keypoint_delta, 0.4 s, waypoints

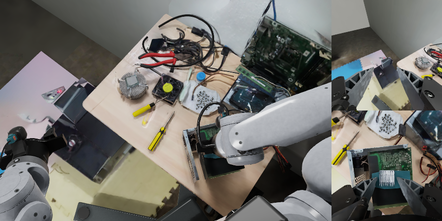R 148 810 185, -1 99 15, 99 -1 12, 46. L -307 664 186, -29 66 69, 92 0 38, 54. Camera 900, 0 94 35, 100 0 0

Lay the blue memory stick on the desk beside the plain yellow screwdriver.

R504474503495500501503500505 L500500500504500502496500498
